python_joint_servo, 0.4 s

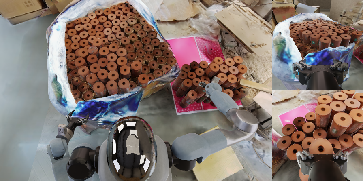R joints -8 20 -56 68 115 -18 23, 506 -627 375, 44 -25 -87, -50 -87 0, 92. L joints 107 -79 -73 -135 -16 34 42, 301 335 570, 79 -22 -58, -25 -97 2, 104. Camera 13 -11 1653, 36 -2 -93, -6 -100 0
right.servo_j([-0.148, 0.350, -0.980, 1.188, 2.001, -0.312, 0.406])
right.gripper.move(0.092)
left.servo_j([1.870, -1.381, -1.270, -2.351, -0.286, 0.599, 0.735])
left.gripper.move(0.104)

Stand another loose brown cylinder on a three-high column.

right.servo_j([-0.138, 0.329, -0.975, 1.220, 2.006, -0.323, 0.424])
right.gripper.move(0.098)
